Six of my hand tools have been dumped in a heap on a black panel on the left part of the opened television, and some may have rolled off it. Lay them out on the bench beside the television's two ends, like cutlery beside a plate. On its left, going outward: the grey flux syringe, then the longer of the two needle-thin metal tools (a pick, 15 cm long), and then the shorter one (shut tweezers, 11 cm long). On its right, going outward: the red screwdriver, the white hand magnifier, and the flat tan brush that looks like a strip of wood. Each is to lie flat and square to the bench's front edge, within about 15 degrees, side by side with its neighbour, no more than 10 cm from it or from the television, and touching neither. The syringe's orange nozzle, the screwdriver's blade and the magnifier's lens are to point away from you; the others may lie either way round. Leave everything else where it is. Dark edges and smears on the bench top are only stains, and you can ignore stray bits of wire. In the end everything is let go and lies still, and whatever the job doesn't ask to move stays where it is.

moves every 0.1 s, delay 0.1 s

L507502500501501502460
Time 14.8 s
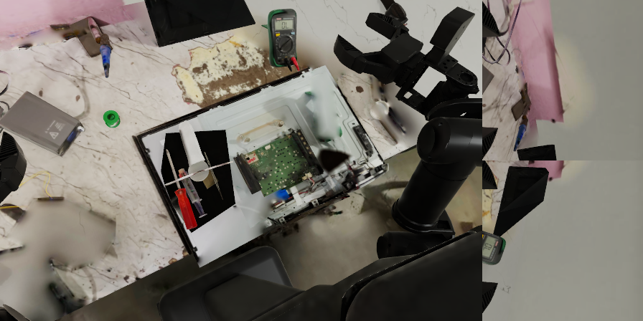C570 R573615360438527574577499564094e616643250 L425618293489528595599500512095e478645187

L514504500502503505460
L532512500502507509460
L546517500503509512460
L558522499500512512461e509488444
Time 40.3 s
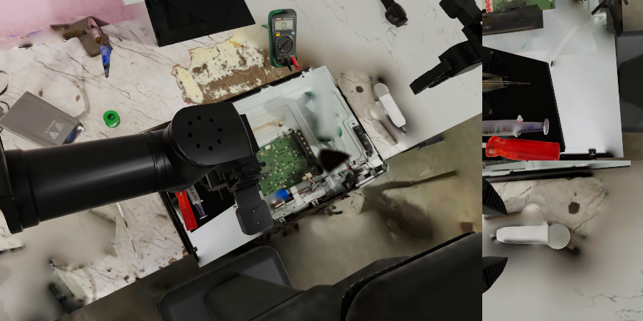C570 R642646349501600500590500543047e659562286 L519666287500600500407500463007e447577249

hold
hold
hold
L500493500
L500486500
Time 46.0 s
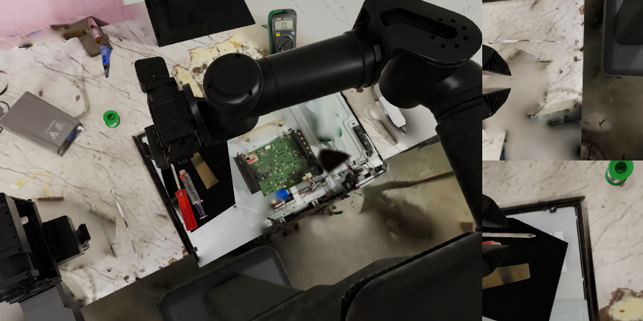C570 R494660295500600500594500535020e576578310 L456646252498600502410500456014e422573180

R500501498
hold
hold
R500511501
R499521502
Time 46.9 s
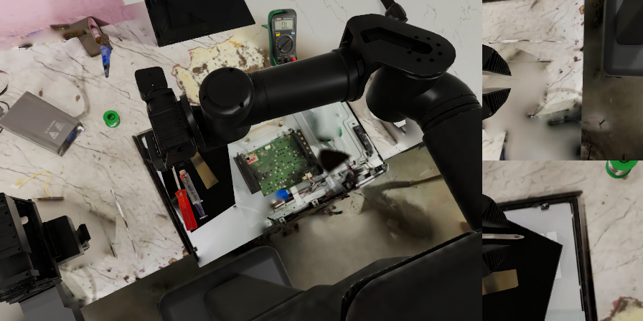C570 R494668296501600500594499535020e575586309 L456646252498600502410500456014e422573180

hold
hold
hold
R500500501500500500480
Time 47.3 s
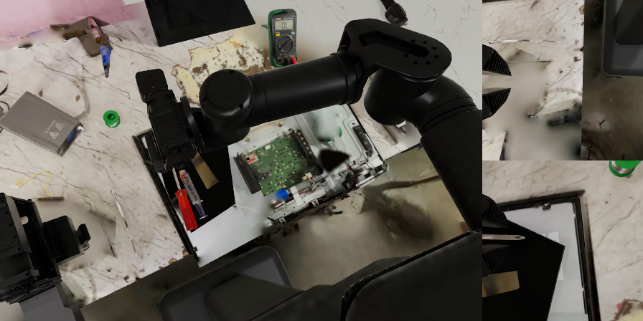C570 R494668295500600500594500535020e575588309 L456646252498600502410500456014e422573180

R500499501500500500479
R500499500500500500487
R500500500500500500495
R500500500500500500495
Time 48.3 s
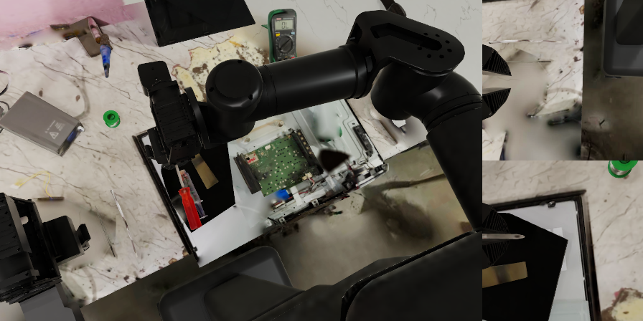C570 R497660297501600499594499535005e580584310 L456646252498600502410500456014e422573180

R555478526501498501495e560491511
R564490530
R564494529
R564497530500499501495
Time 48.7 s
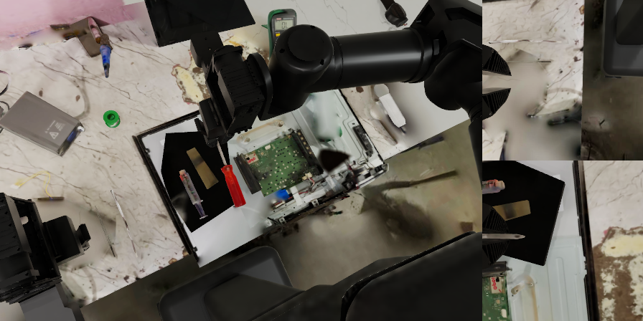C570 R519652308501600500593499536005e602580314 L456646252498600502410500456014e422573180

R564499530
R565500530500499500495
R564500530500498500495
R564500531
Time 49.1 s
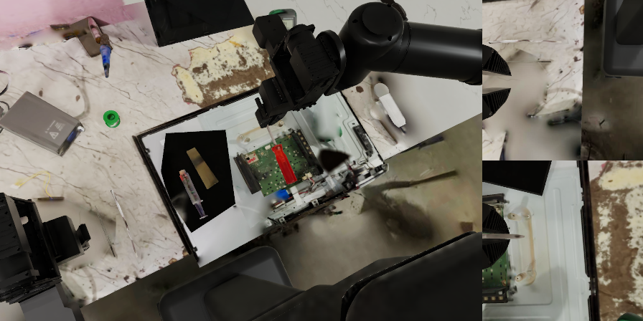C570 R546652320500600499592500539005e626577310 L456646252498600502410500456014e422573180

R565500532501500500495
R566500532
R565499531500500499495
R565499532500499499495
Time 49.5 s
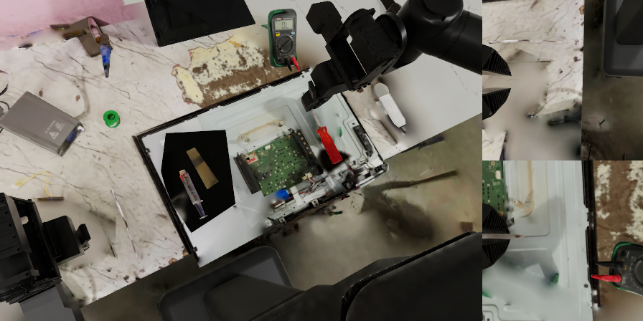C570 R573652333500600500591500541005e642574302 L456646252498600502410500456014e422573180

R565499533
R566501533
R565503532500500501495
R559512528
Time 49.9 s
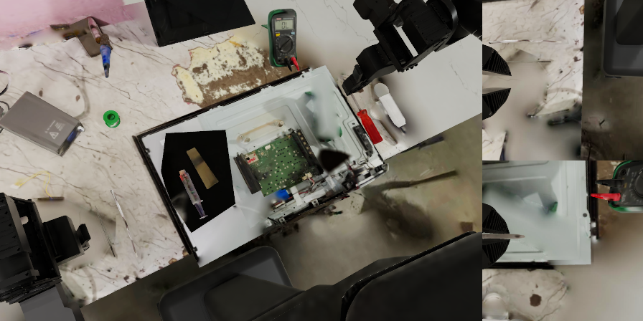C570 R600653347500600500590500543005e648573298 L456646252498600502410500456014e422573180

R554519526
R537528517
R523534511500500500495
R509534503
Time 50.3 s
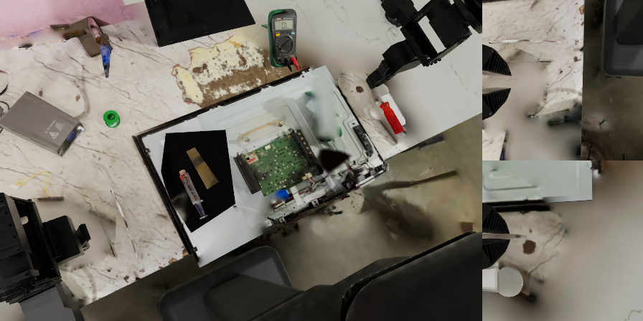C570 R620662357500600501590499543005e648576298 L456646252498600502410500456014e422573180

R501529499e497503502
R499521498e497499502
R502512499
R500505501
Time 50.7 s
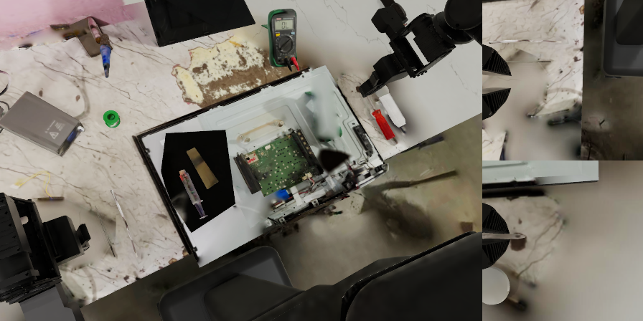C570 R621672357500600500590500543005e647578298 L456646252498600502410500456014e422573180

hold
hold
hold
R500500499500500500514 L507502504500500500518
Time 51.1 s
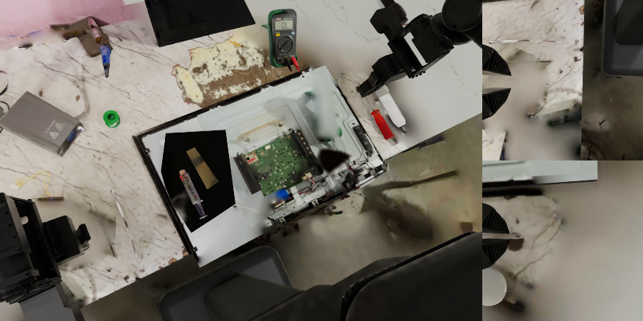C570 R621673357500600500590500543005e647578299 L456646252498600502410500456014e421573181

R500499499500500500512 L515503509500500500518
R500492500500500500510 L534506519500500499513
R500485500 L549510526499500499505
R499466501 L560512530
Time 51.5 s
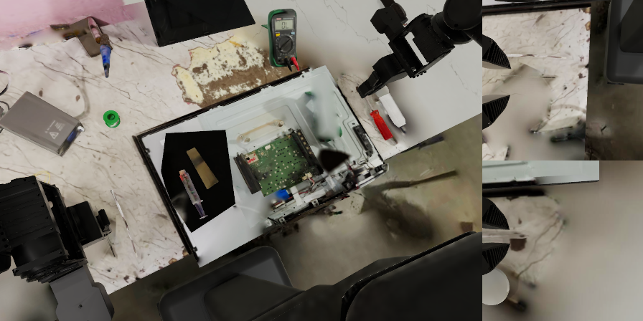C570 R621672357501600500590499543016e647577298 L464647258498600503411500454031e421572190

R499451501 L564513533498501499500
R499448504 L564514533e518517572
R499453504 L562515534e526522569
R502467502 L555518529499500499500
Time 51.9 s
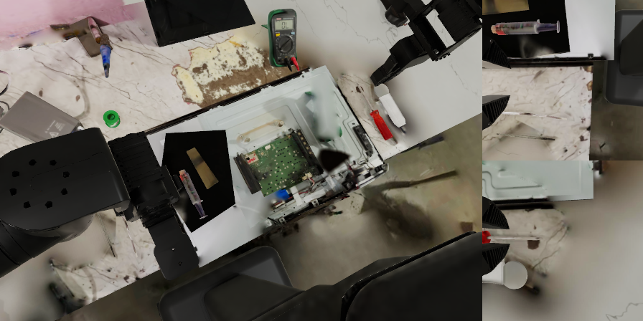C570 R620654357500600500590500544016e648571298 L489652273499600501411500455031e425575218

R504479502 L545519524
R501491500 L527517515
R500497500 L514516506
L504510501
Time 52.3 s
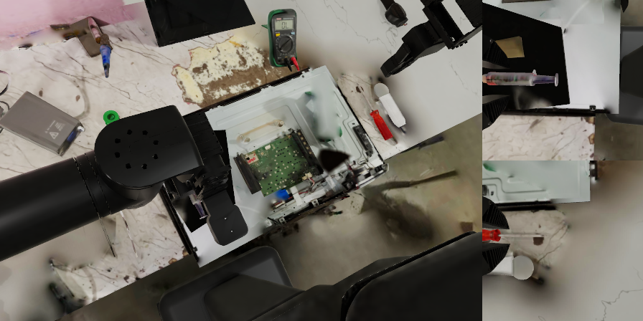C570 R621646357501600501590499543016e647564298 L505658282499600501411500455031e434581235

Re500495500 L502504499
Re500495500
L501502500
L501502500
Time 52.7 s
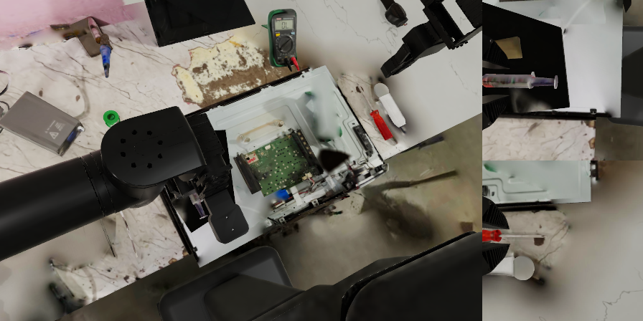C570 R621646357500600500590500543016e647563298 L505660282499600501411500454031e435582236

L502501499
hold
hold
hold
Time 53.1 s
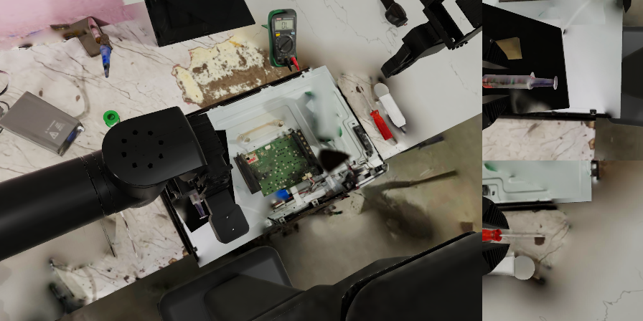C570 R621646357501600500590499543016e647563298 L505660282499600501411500454031e435582236

hold
hold
L500506500499499499500
L499512500
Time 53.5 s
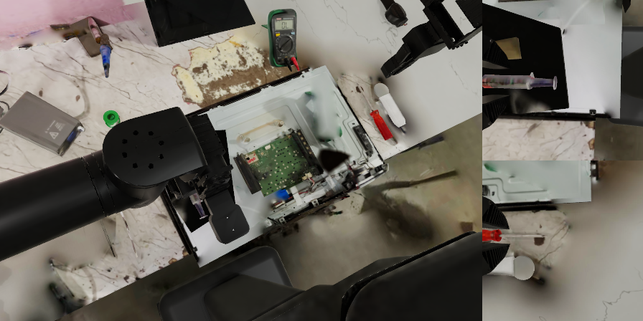C570 R621646357500600500590500543016e648563298 L505660282500600501411500454031e435582236

L499518500
L500521499
L500517499
L499511499
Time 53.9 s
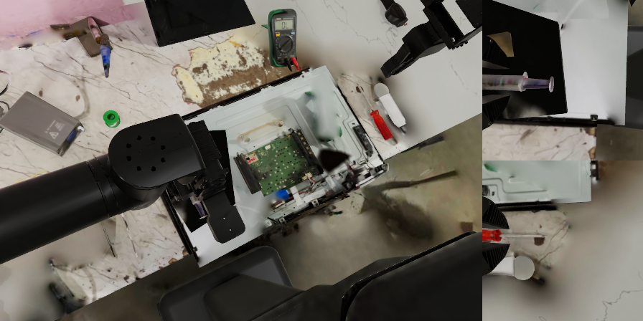C570 R621646357500600500590500543016e648563298 L505667282500600500411500454031e436585236

L499504500
hold
hold
hold
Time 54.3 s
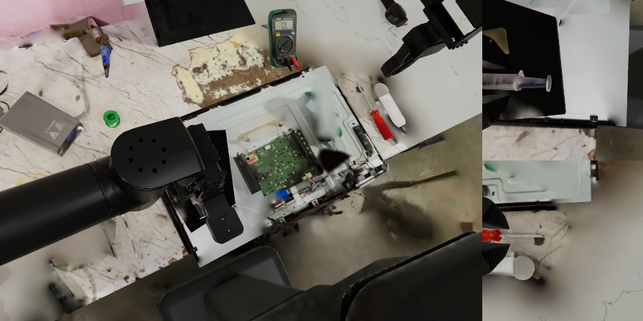C570 R621646357500600500590499543016e648563298 L505669282500600500411500454031e436586236

L500500501500500500468
L500499501500500500468
L500499500500500500478
L500500500500500500482
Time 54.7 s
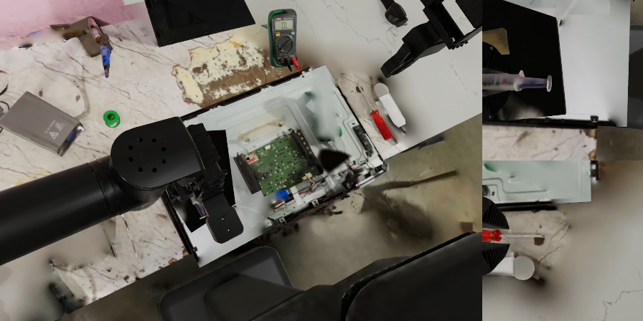C570 R621646357500600500590499543016e648563298 L505669282500600500411500454019e436586236

L500500500500500500482
L500499500500500500482
L500493500
L500487500
L494473499
L487462497501500500490
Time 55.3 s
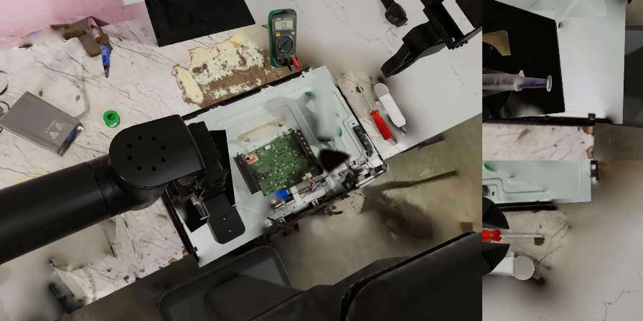C570 R621646357500600500590499543016e648563298 L505666281500600499411500454019e435584235

L469468491503501501490
L453480484504502501490
L451503482503501501490
L457519484e484508458
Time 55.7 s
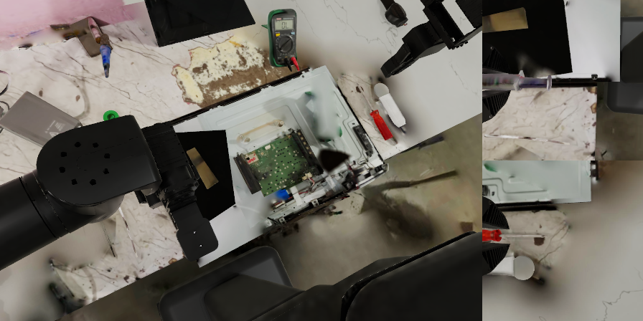C570 R621646357500600500590499543016e648563298 L491656277499600503410501456019e428579223

L473531486500500501490e493515475
L487535493
L497531495
L498527497
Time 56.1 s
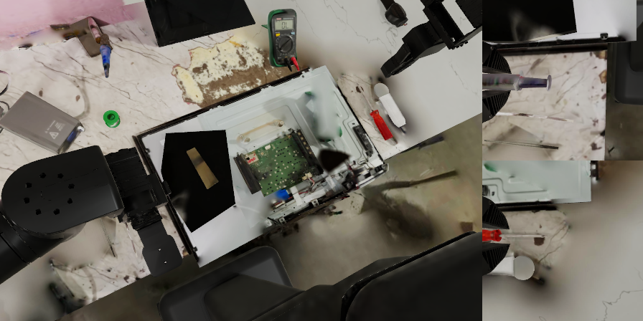C570 R621646357500600500590499543016e648563298 L481667273498600504410500456019e424582213

L500518498
L500511498
L500505500
L500502500
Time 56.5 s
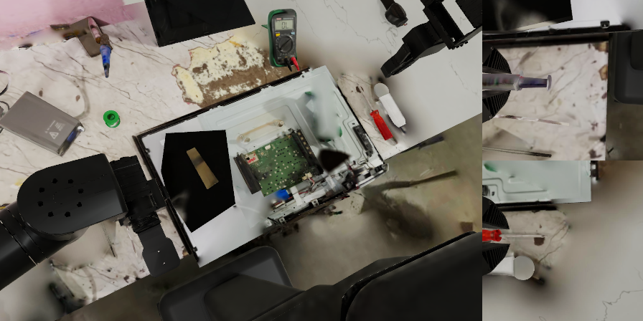C570 R621646357500600500590499543016e648563298 L481673272498600504410500456019e425585214

hold
hold
R492500496500500500524 L501500500500501500514
R485501492500499500524 L501500500500501500512
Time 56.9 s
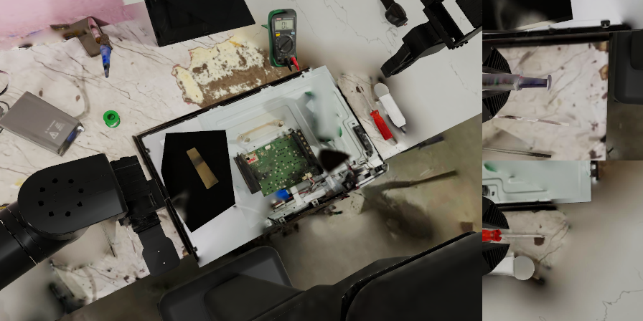C570 R620646357500600500590499543019e648563298 L481674272498600504410500456019e425585214

R470503483499498500518 L500493500500500500510
R456504475499498500507 L500486500
R448506469 L499466500
R443506466500497500500 L497451500
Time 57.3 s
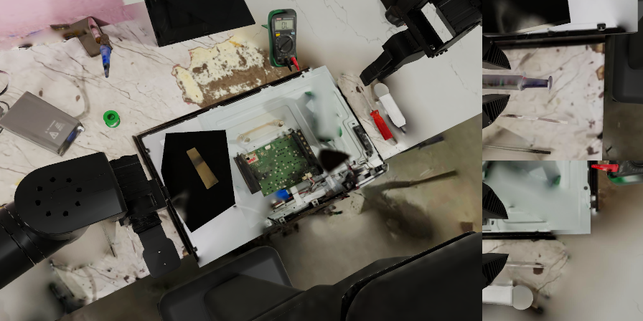C570 R606647349500600500590500544040e647563298 L481670271498600502410500456029e424583213

R441507465500496500500 L485444497
R441506465499497500500 L474445491
R441506465499497500500 L459462485
R442507464499496499500 L449480479
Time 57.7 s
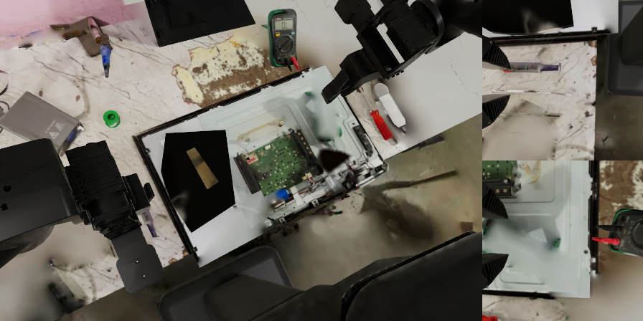C570 R581649336499600501588500547040e643562301 L474650267499600503410500457030e422576203

R441507463499496499500 L451493478e498501454
R441507464499497500500 L459496482e500502464
R441506465499497500500 L473499487
R441506465500497500500e457510518 L482500492
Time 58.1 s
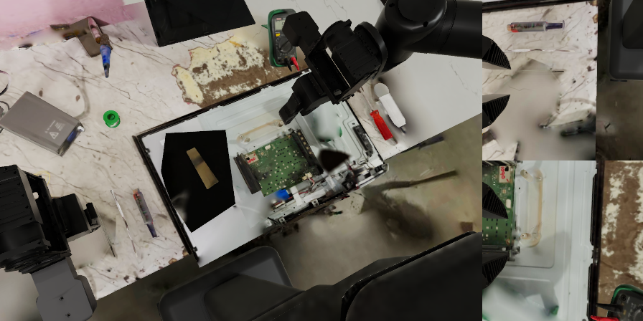C570 R556651322500600500587500550040e630560308 L456646259498600503410500456030e421575187

R441506465500497500500e454515516 L492500497
R440507463498497500500 L496499500
R440508465499497500500
R441509468
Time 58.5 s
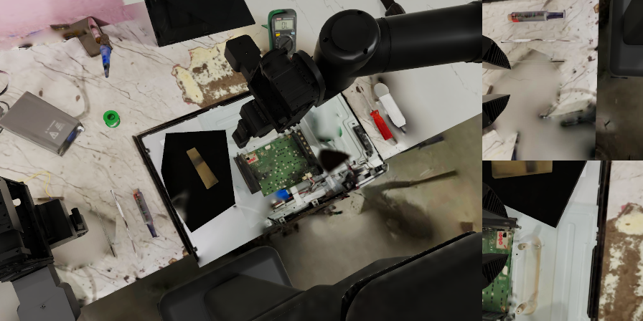C570 R531654308500600500585500553040e610564314 L453646257498600503410500456030e421574185

R451512472500498500500e453526502
R459514477e462531499
R475515484
R486512492
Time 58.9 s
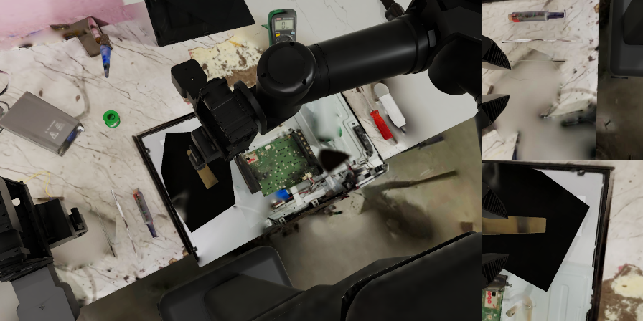C570 R512659297500600501583500555040e592572314 L453646257498600503410500456030e421574185

R495507499
R499503499
hold
hold
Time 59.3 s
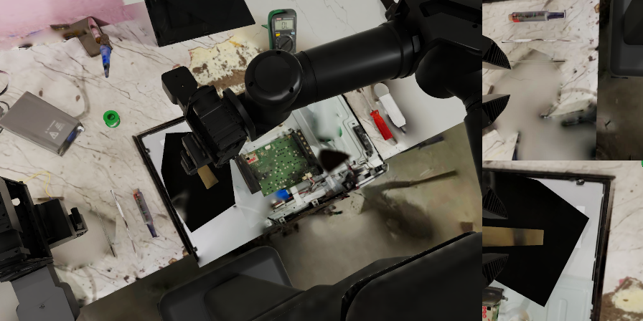C570 R510661296500600500583500555040e589574314 L453646257498600504410500456030e421574185

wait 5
R502505497
R504509494
R505515493
R503519496
R502516498e501518498
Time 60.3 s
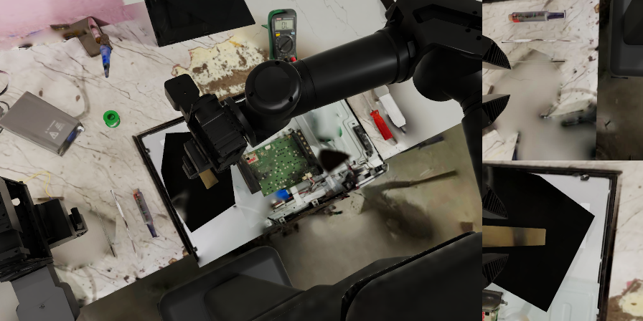C570 R511665294499600501584500555040e589576314 L453646257498600503410500456030e421574185

R500510499e501516498
R499504498
hold
hold
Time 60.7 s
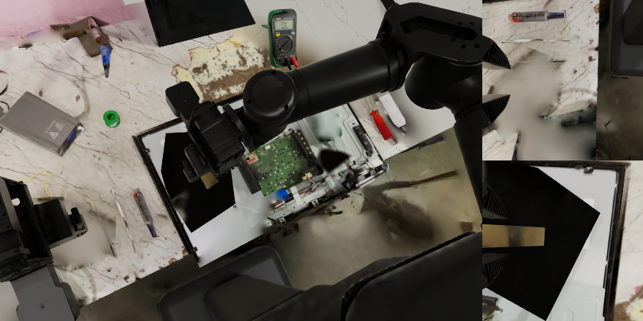C570 R511669294500600500584500555040e589581313 L453646257498600503410500456030e421574185

hold
R500499500500499500460
R500498500500499500460
R500499500500500500469
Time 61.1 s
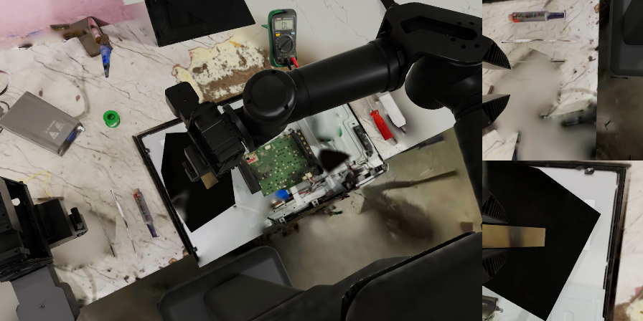C570 R511669294500600500583500555028e589581313 L453646257498600503410500456030e421574185

R500499500500500500474
R500499500500500500474
R500499500500500500474
R500492500
R500485500
R513473507
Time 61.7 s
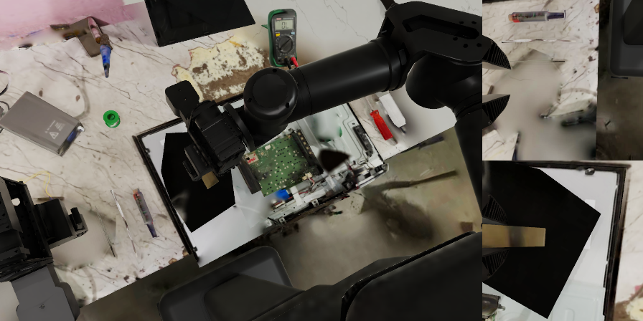C570 R511667294500600500583500555026e591579314 L453646257498600503410500456030e421574185

R527466512
R545473521500502500490
R558483525
R566492527501502500490e568496490
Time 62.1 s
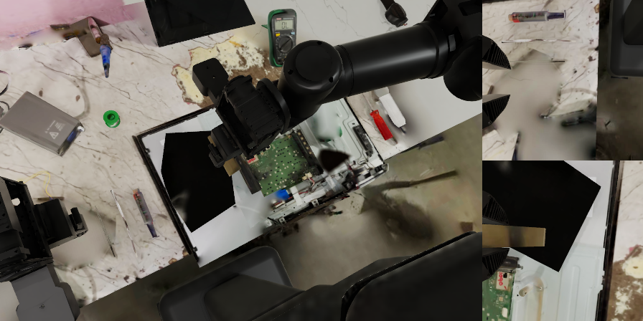C570 R525656300500600500584500554026e605574314 L453646257498600503410500456030e421574185

R566496527e566498484
R566499525500502500490
R566500527
R565500527500502501490
